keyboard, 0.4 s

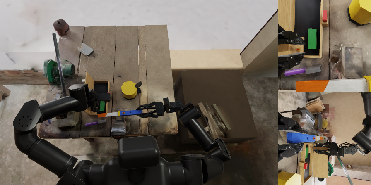R -7 1075 342, -98 19 -8, -8 0 100, 28. L -290 1143 391, 3 100 1, 2 1 -100, 24. Camera 1265, 0 91 41, 100 0 0

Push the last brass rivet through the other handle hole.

R> x28 L> a9 f11 s2 e1
